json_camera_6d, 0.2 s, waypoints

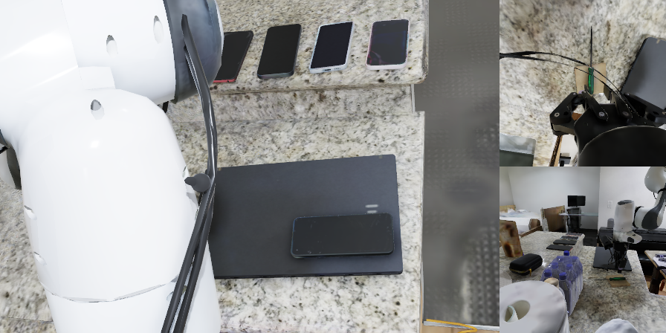R -222 78 1022, 24 68 69, 97 -22 -11, 43. Camera 789, -24 -68 -69
{"arm": {"position": [-0.222, 0.078, 1.022], "rotation": [-0.072, -0.696, 0.715, 0.969, -0.218, -0.114], "gripper": 0.043}}

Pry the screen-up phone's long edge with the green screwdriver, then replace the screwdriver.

{"arm": {"position": [-0.224, 0.077, 1.025], "rotation": [-0.106, -0.687, 0.719, 0.966, -0.243, -0.089], "gripper": 0.044}}
